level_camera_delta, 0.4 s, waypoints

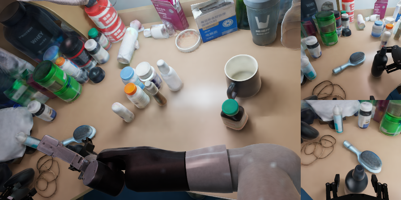R -516 610 205, -75 49 45, 51 0 86, 68. L -668 563 94, 24 57 79, 96 0 -29, 69. Camera 706, -35 81 46, 92 40 0

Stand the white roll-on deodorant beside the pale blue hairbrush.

R536437479500500500501
